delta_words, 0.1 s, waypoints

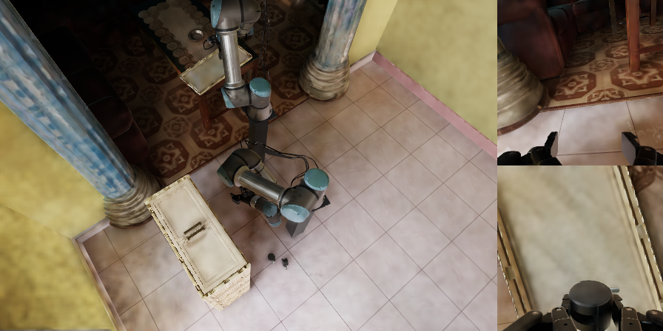R -175 1582 1646, 0 100 0, -45 0 89, 48. L -77 1833 758, -65 51 56, 73 23 64, 72. Camera 2162, 0 89 46, 100 0 0

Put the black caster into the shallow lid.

R right 1 down 8 away 1 tipaway 0 close 40 L right 0 tipaway 0 close 1
